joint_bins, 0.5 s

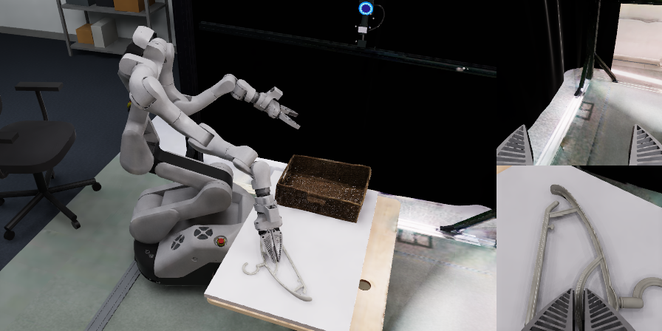R joints -30 7 53 -85 -2 -63 -41, 386 -641 21, 19 -54 -82, -95 -33 -1, 10. L joints 67 0 0 -123 0 67 1, 520 224 127, 86 0 -52, 0 -100 0, 118. Base. Camera 304 -1860 1272, -1 83 -56, 100 2 0

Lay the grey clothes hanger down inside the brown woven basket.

130 150 109 85 120 115 113 0 128 128 128 128 128 128 128 251 128 128 128
